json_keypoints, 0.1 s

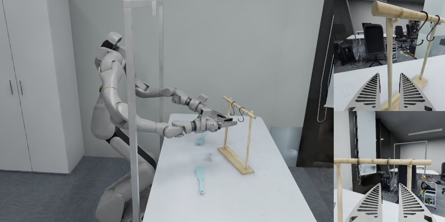R 561 -175 304, 93 37 0, 37 -93 0, 44. L 532 45 232, 89 -30 -35, -32 -95 0, 54. Base. Camera 301 -1808 955, -7 94 -34, 100 7 0
{"right": {"points": [449.4, -219.2, 304.8, 549.0, -144.9, 304.3, 572.8, -204.7, 304.4]}, "left": {"points": [425.0, 81.2, 273.2, 519.9, 10.0, 231.9, 543.5, 80.3, 231.6]}, "base": [0.0, 0.0, 0.000]}

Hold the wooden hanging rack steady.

{"right": {"points": [449.3, -219.1, 305.0, 548.7, -144.4, 304.5, 572.9, -205.0, 304.6]}, "left": {"points": [431.0, 79.1, 265.4, 525.9, 7.8, 224.3, 549.6, 78.4, 224.0]}, "base": [-0.2, -0.1, -0.001]}
